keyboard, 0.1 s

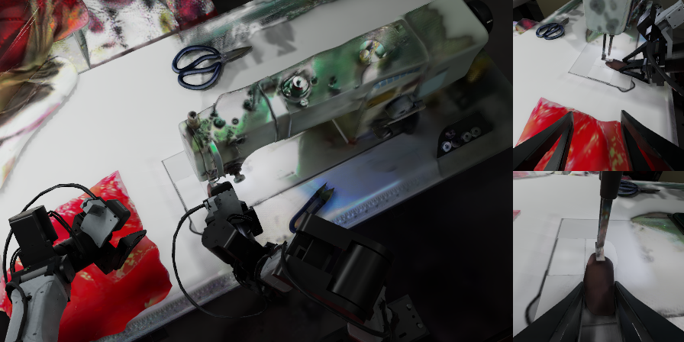R -69 1039 319, -32 55 77, 90 -6 42, 37. L -237 962 261, 56 58 59, 74 -2 -67, 60. Camera 1053, 0 93 35, 100 0 0

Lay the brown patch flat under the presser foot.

R> z13
